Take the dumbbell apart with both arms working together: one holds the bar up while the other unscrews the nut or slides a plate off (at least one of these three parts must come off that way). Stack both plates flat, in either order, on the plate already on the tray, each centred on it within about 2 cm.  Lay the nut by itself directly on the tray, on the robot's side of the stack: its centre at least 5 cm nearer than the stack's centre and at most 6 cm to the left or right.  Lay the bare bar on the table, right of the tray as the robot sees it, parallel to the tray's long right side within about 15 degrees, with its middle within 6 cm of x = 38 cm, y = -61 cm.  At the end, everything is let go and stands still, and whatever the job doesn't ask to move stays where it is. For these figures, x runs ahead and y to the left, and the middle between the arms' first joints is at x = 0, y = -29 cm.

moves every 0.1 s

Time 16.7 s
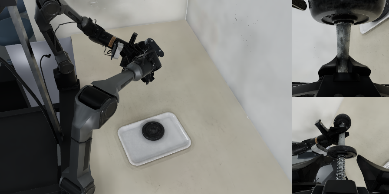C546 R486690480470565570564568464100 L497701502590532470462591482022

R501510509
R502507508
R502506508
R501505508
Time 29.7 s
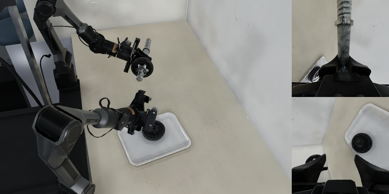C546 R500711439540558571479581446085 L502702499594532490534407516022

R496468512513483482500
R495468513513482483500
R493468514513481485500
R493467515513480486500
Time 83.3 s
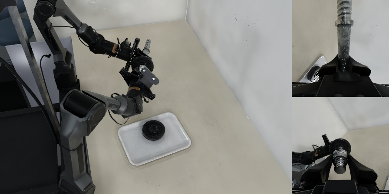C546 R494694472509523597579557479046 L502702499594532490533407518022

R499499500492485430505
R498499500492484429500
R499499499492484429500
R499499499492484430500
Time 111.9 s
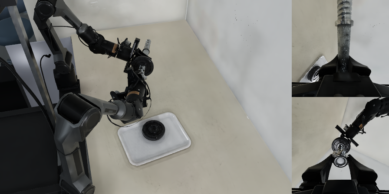C546 R493693465509523597457413524046 L502702499594532490533407518022

R499500500492484430500
R499500500497494475538
R499500501502503520538
R500500501506510554525
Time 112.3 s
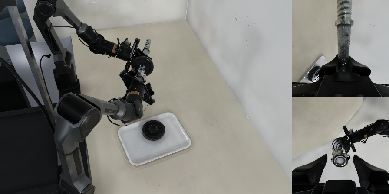C546 R493694465509523597439425523080 L502702499594532490533407517022

R500500501508513566506
R500499501508514569500
R499499501508514570500
R500500501509514571500
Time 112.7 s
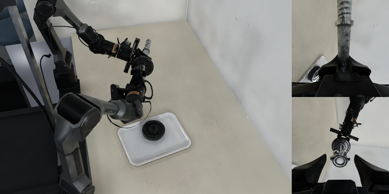C546 R493693465509523597513403522084 L502702499594532490533407517022

R500500501509514571500
R499499501509514571500
R499499501509514571500
R499499501509514571500
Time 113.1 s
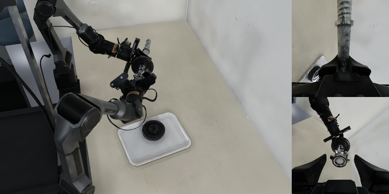C546 R493693465509524597580441507084 L502702499594532490533407517022

R499500501509514571500
R499499501510514571500
R499499501510515571500
R499499501510514571500
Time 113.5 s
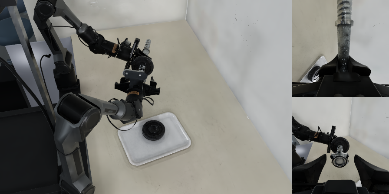C546 R493693465509524597598516487084 L502702499594532490533407517022

R498499501509514571500
R498499501509514571493
R499499501509514571493
R499499500509514570479
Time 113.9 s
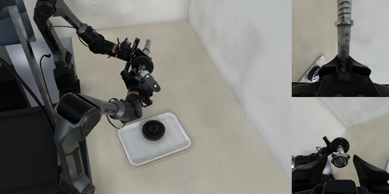C546 R493693465508523597552582476073 L502702499594532490533407517022

R500499500509514569482
R500499500503505523472
R500499500498495478480
R500499500494488444491
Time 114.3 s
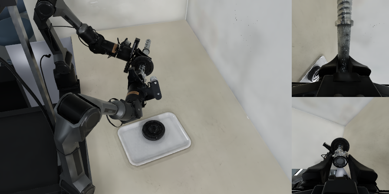C546 R494693465508523597532591476046 L502702499594532490533407517022

R499499500493485431494
R499499500492485428494
R499499499492484427494
R499499499492484428504
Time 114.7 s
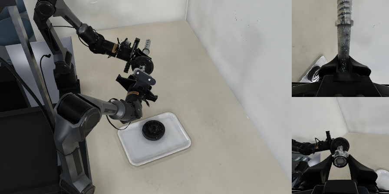C546 R493693465509523597591539483046 L502702499594532490533407518022

R499499499492484428500
R498499500492484427500
R498499500492483427500
R498499500492483427500
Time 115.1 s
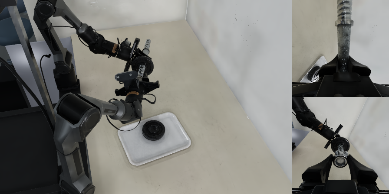C546 R493693465509523597592460501046 L502702499594532490533407518022

R498499500492483427500
R499499500495488450500
R499499500498493474500
R499499500500497492500
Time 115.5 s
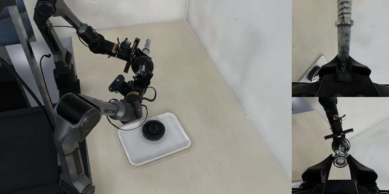C546 R493693464509523597559421514046 L502702499594532490533407517022

R499499500500498497500
hold
hold
R499499500503504522538
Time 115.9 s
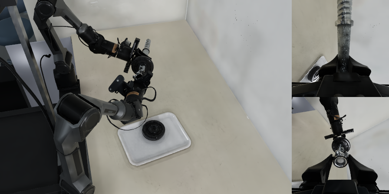C546 R493693464509524597560421514052 L502702499594532490533407517022

R499499501506509545538
R500499501508513563525
R500499501509514570505
R500499501509515572500
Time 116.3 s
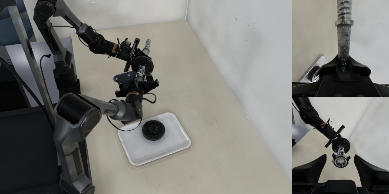C546 R492693464507523597596472499083 L502702499594532490533407517022

R501499500509515573500
R501500500508516573500
R501500500508516573500
R501500500508516572493
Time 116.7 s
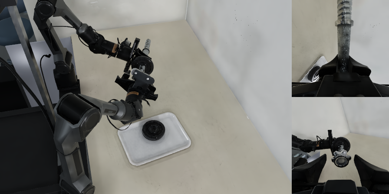C546 R493693465507523597589542484083 L502702499594532490533407517022

R502500500508516572493
R502500500508516571480
R502500500508516572483
R502500500503507526465
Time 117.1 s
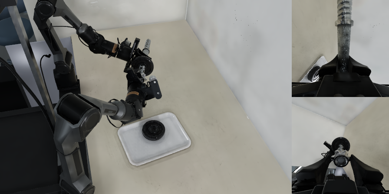C546 R493693464507522597523595477054 L502702499594532490533407517022

R502500499497497480472
R501500499494490446487
R501499500493487433488
R500500500492486430488
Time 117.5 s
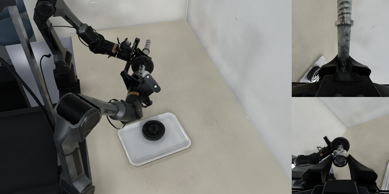C546 R493693464507523597568570478046 L502702499594532490533407518022

R500499500492486429488
R499499500492486429490
R499499500492485429490
R500499499492485429490
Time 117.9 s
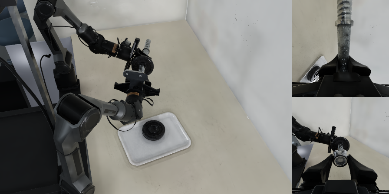C546 R493693464508523597600499492046 L502702499594532490533407518022

R499499500492485430490
R499499500492485430490
R499498500493485429490
R499498500493485429490
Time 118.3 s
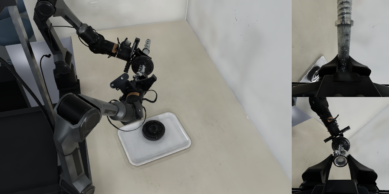C546 R493693464509523597568428511046 L502702499594532490533407517022

R498498500492485429490
R498498500492485430490
R498499500492485430490
R499499500492485430490
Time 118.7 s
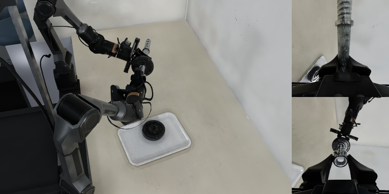C546 R493693464509523597504403522046 L502702499594532490533407517022

R500499500492485430490
R499499500492485430490
R499499500492485430490
R499498497494490452490
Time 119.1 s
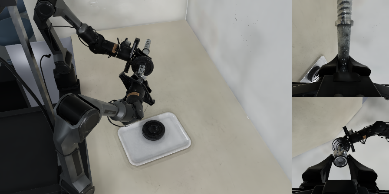C546 R493693463508522597425438520046 L502702499594532490533407517022

R499498494497495475490
R499498492499499492490
R499497491
R499497491
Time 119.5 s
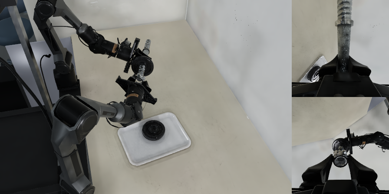C546 R493694461508523597416450519046 L502702499594532490533407518022

R500496493
R500494496
R500493499
R500493500
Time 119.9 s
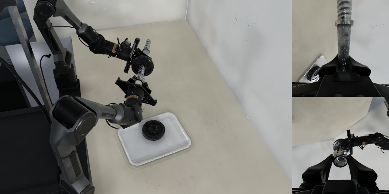C546 R493694459508524597415450519046 L502702499594532490533408519022

R500494500
R500494500
R500494500
R500496500
R500498500
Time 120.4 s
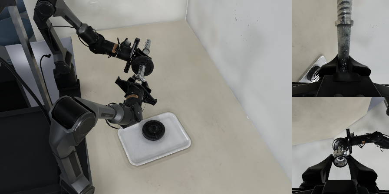C546 R492693459508523597416450519046 L502702499594532490533407518022

hold
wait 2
R500498494
R499497489
R499498490502504519490
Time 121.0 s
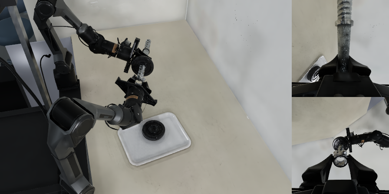C546 R493691457509522597417448519046 L502702499594532490533407518022

R498500495503507536490
R498501499505509550490
R499502500506510555490
R499502500506511556490
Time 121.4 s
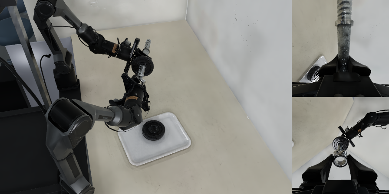C546 R492691457508522597457413523046 L502702499594532490533407518022

R499502500506511556490
R499503500505511557490
R500503500506511557490
R500503500506511557490
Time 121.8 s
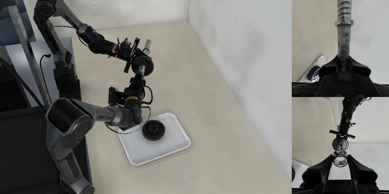C546 R492690457508522597521404520046 L502702499594532490533407518022

R500503500506511556490
R500508496501511540490
R500512491497510523490
R500520483491513513490
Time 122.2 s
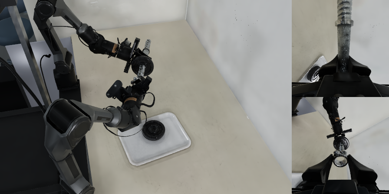C546 R492692455511525596560421514046 L502702499594532490533407518022

R500526478487516510490
R500530475484517511490
R501532474483518512490
R501532475483518513490
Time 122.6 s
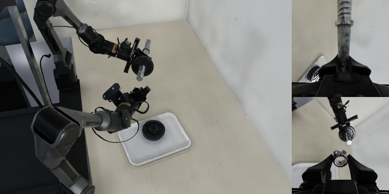C546 R491700447523541588571431514046 L502702499594532490533407518022

R501532475483517513490
R500531476483517513490
R499531476483516513490
R499531477483516514490
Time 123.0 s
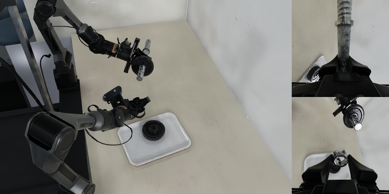C546 R491709440531560574582443511046 L502702499594532490533407518022

R499530478483515514490
R499527481483515514490
R500525483482514513490
R500526484482513514490
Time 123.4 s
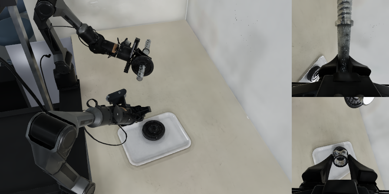C546 R492715434534573559589455504046 L502702499594532490533407518022

R497528484481512516490
R495528486482512516490
R495527486481512515490
R495526487482512516490
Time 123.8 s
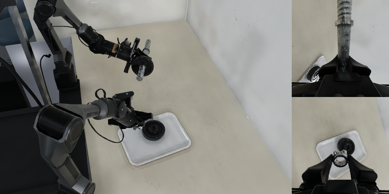C546 R492723430528588538596472495046 L502702499594532490533407518022

R495526487482513516490
R495525488482513517490
R496525487482514517490
R496524486483514517490
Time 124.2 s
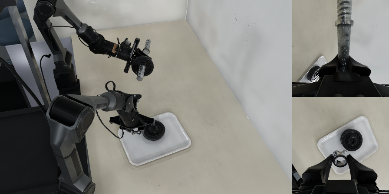C546 R491730428517597519598486484046 L502702499594532490533407518022

R495523486483514517490
R494524487484513516490
R494525488485512516490
R495527490488508512490
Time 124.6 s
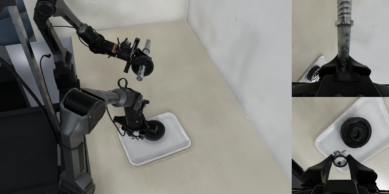C546 R491737426504600505596497471046 L502702499594532490533407518022

R495526492492504508490
R495523493494501505490
R496519493495500503490
R496517494496500502490
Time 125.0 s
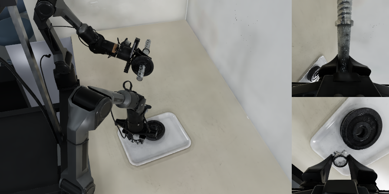C546 R490742425500600501595500468046 L502702499594532490533407518022

R496515494497500502490
R496515493497499502490
R496515493496499502490
R496515493496499502490
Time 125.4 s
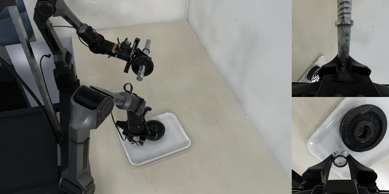C546 R491745425501600501595500468046 L502702499594532490533407518022

R495514493496499503490
R495511493496499502514
R495509493496499502514
R495507493496499502509
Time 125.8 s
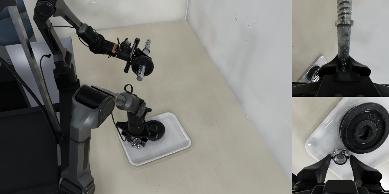C546 R491746426501600501595500467058 L502702499594532490533407518022

R495507492496499503500
R494507492496499503500
R495507492496498503500
R495506492496499502500
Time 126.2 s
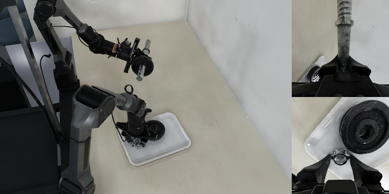C546 R491747425500600500595500468058 L502702499594532490533407518022

R496504493497499502500
R497503495
R498501497
R499501498
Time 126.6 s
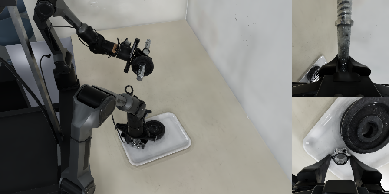C546 R490748425500600499595500468058 L502702499594532490533407518022

R499500498
hold
R499500498
R499500499
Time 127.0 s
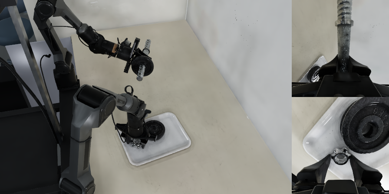C546 R490748424500600499595500469058 L502702499594532490533407518022

R499494499 L499502500
R499487499 L498505501500501500490
R501473503501501500500 L495510501501503500490
R504460508504501500500 L492515501501504500490
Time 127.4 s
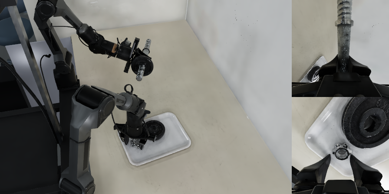C546 R489745422497600495595502468058 L501703499595531489532407517022

R506465511505501499500 L492514499500504501490
R507464517509502501540 L490519498500504502490
R508463523512503503540 L489521499499505502490
R507467522512502502525 L490518500499504501490
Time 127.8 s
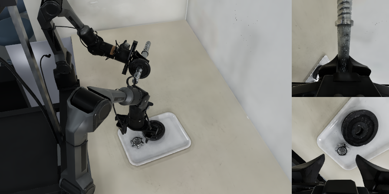C546 R490735426493600502594508466096 L499707500594531485533407514022

R508466526514503503506 L490518499500504501490
R509464530516504505500 L489518499500504501490
R509468528515504504500 L491516499500504501490
R510466530516504505500 L491514499500503501490
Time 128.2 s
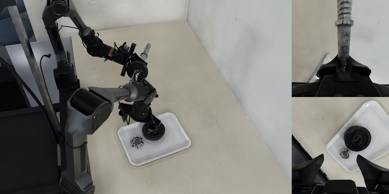C546 R491727433485598515591519463099 L497710500593530482533406513022

R510463531517505505500 L492513498499503502490
R509467528515504504500 L492511498
R509466529516504505500 L493510498
R509464531517504506500 L493509497
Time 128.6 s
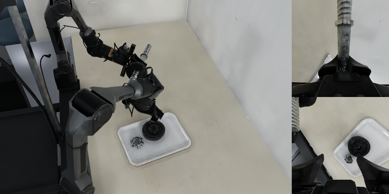C546 R493717442478593530586533462099 L497711500593531480533407512022

R509469527515504505500 L493507497
R509469528515505505500 L494507497
R510468529516505506500 L494507497
R509471526514504505500 L495505498
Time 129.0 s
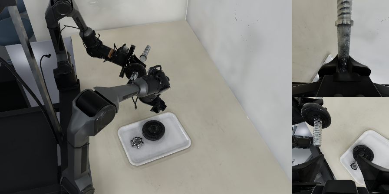C546 R495708450473585545581546463099 L496713500592533480535407512022

R509469527515504505500 L497501498
R509466530516505506500 L499498499
R509470526514505505500 L501496499
R505474531515505505500 L501496499
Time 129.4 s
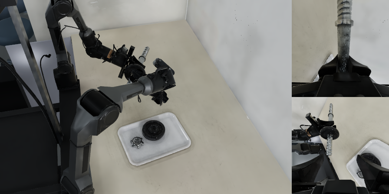C546 R497700458468575558574558466099 L495714500592534480537408513022

R501478535515505506500 L501495499
R501484529512504504500 L501495499
R499492527509503501500 L501495498
R496497527508503499500 L501495498
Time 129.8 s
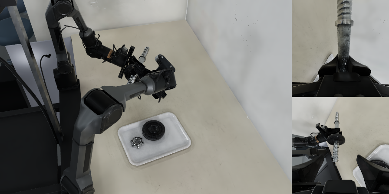C546 R495698465464566566568567469099 L495714500592534480537408513022

R495500527507503499500 L501495498
R496501524506503499500 L501495499
R497501519505503499500 L501495499
R499500514504502498500 L501494498
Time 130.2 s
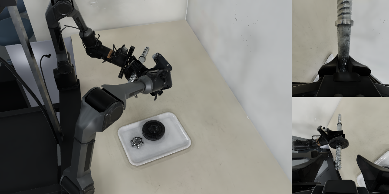C546 R493699471464563569566569472099 L495714500592534480537408513022

R500500512504502498500 L501494498
R500500512503502498500 L501495499
R500500512503502498500 L501495499
R499500512503502498500 L501494499
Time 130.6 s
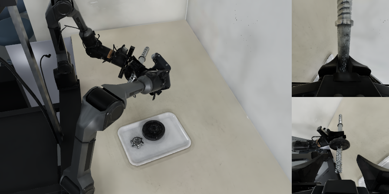C546 R492700473464561570566570472099 L495714500592534480537408513022

R499500512503502498500 L501494499
R500499510503502498500 L501495499
R501498508502502498500 L501495499
R502497506502502497500 L501494499
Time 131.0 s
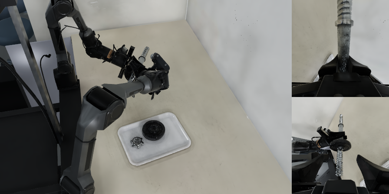C546 R491701475464560571565571473099 L495715500592534480537408513022

R503497505502502497500 L502494499499500497490
R503497505502502497500 L502495499
R503496505502502497500 L501494499
R502496504 L502494499500500497490
